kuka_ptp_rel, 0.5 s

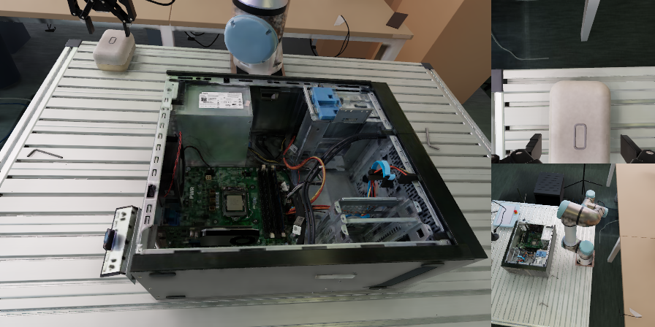R joints -17 -91 132 -131 -90 -106, 410 13 77, 1 0 -100, -100 3 -1, 88. Camera 129 734 483, -12 -59 -80, -99 6 10

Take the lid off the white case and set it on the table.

PTP_REL {A1 0.10, A2 0.04, A3 -0.07, A4 0.03, A5 0.00, A6 0.10}
